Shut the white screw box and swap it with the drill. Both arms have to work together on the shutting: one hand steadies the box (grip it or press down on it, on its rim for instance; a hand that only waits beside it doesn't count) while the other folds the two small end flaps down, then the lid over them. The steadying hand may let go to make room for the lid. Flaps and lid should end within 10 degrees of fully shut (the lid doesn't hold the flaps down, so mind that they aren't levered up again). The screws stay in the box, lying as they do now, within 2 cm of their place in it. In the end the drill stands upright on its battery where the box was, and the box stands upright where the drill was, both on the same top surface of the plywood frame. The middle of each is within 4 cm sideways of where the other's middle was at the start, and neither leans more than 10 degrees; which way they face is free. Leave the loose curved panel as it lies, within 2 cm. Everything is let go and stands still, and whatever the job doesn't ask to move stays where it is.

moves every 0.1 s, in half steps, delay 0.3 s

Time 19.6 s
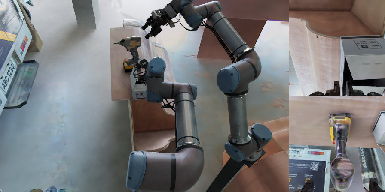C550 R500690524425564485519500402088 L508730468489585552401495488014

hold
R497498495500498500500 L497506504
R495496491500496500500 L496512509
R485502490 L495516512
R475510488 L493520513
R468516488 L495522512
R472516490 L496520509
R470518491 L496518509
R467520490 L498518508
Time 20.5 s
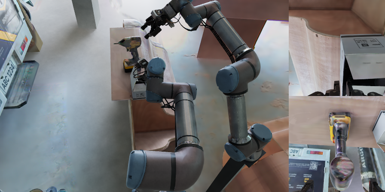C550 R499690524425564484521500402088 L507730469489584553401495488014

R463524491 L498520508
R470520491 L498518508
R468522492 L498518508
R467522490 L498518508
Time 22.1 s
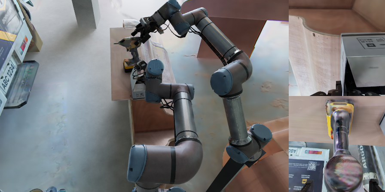C550 R484699520425564484521500402088 L506737473489585552401495488008

R478512494 L499506503
R484508495500500500460 L499506503
R489506497500500500460 L498506501
R495504498500500500460 L498504501500500500492
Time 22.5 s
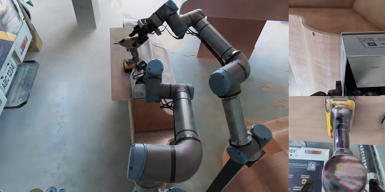C550 R480701520425564484521500402088 L506738474489585552401495488008

R496502497 L497504499500500500492
R497502499500500500460 L497502499500500500492
R499502498500500500460
R499502498500500500460
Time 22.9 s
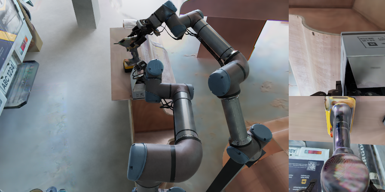C550 R479701519425564484521500402070 L506738474489585552401495488008

R499502498500500500460
R499490498499500498460 L500490500
R500478500 L500482500
R502476499 L502480499
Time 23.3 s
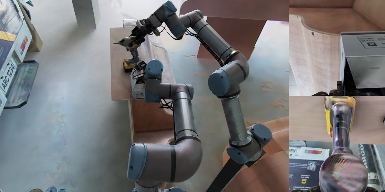C550 R479701519425564484521500402052 L506738474490585552401495488004

R500464500 L500472500
R502454499 L501462502
R501460497 L501464502
R501468497 L501470502
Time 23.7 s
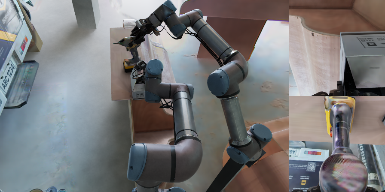C550 R479701519426565483521499402052 L506738474490585551401495488004

R501478497 L501478502
R501484497 L501482502
R502488499 L501486502
R502490499 L501488502
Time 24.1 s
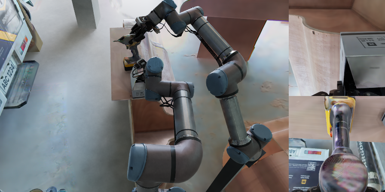C550 R479697519426565483521499402052 L506735474489585551401495488004

R502490499 L500492500
R500492500 L500496500
R500494500
hold
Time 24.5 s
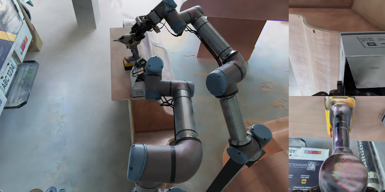C550 R479696519426565483521499402052 L506734474489585551401495488004

hold
hold
hold
hold
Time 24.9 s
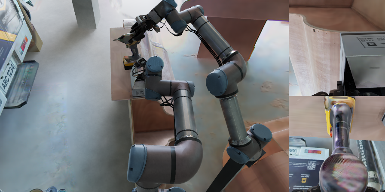C550 R479695519425564483521499402052 L506733474489585552401495488004

R511502503
R523502505
R534502509
R532496505
R535494506
R539496509
R541494509
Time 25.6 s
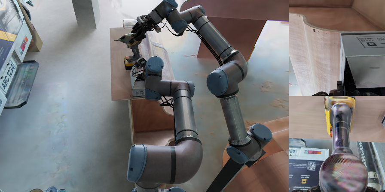C550 R481696520425565483521499402052 L506733474489585552401495488004

R536494508
R536494508
R538496507
R543496508
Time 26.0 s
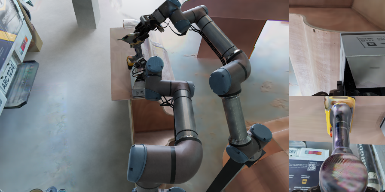C550 R485696521425564483521499402052 L506733474489585552401495488004

R535496506
R538496507
R538496507
R542496507
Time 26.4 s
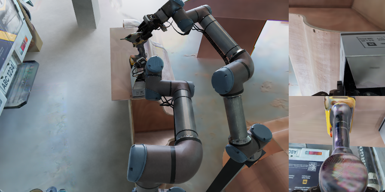C550 R489696522425564483521499402052 L506733474490585552401495488004

R535496506
R538496507
R538496507
R543496508
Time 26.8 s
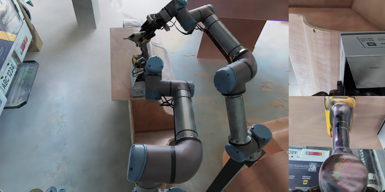C550 R493696524425564483521499402052 L506733474490585552401495488004

R535496506
R535496506
R538496507
R542496507
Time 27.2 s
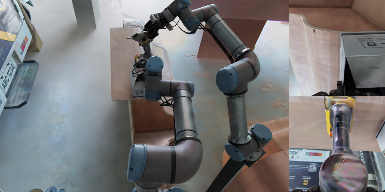C550 R498696525425564483521499402052 L506733474489585552401495488004

R535496506
R537496505
R539496504
R542496507
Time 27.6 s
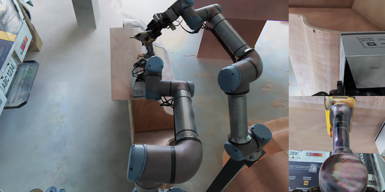C550 R502696526425564483521499402052 L506733474489585552401495488004

R536496503
R538496502
R539496504
R543496504
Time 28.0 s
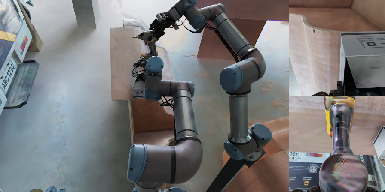C550 R507696527425564483521499402052 L506733474489585552401495488004

R535496501
R537496501
R538496500
R542496498 L497500511
